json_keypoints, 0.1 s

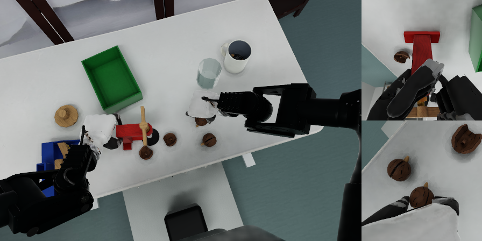R 386 -140 41, -23 -8 -97, 62 76 -21, 44, tips -18 133 188, -13 186 188, -25 143 149, -46 147 143, -68 151 138. L 396 114 97, -8 -49 -87, 98 -18 1, 36, tips 44 115 189, 44 188 193, 49 130 148, 69 135 140, 89 138 129. Camera 191 -17 810, 26 -7 -96, -26 -96 0
{"right": {"points": [413.9, -130.7, 157.7, 366.4, -164.1, 48.0, 405.8, -116.1, 34.7], "thumb": [-18.2, 133.1, 187.6], "index": [-13.0, 186.5, 188.3], "middle": [-24.9, 142.5, 149.0], "ring": [-46.3, 147.4, 143.3], "little": [-67.7, 150.8, 138.2]}, "left": {"points": [405.7, 173.0, 201.1, 424.0, 109.4, 97.2, 368.7, 119.3, 96.5], "thumb": [44.0, 114.7, 189.4], "index": [43.9, 187.9, 193.3], "middle": [49.3, 130.4, 148.4], "ring": [69.3, 134.6, 140.2], "little": [89.3, 137.9, 129.4]}}

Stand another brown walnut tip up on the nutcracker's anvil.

{"right": {"points": [453.3, -112.8, 157.2, 419.3, -147.5, 45.3, 439.0, -108.1, 36.1], "thumb": [-18.2, 133.0, 187.7]}, "left": {"points": [405.8, 173.0, 201.2, 414.8, 111.1, 97.1, 378.0, 117.7, 96.7], "thumb": [43.9, 114.1, 189.4], "index": [43.9, 187.8, 193.3]}}
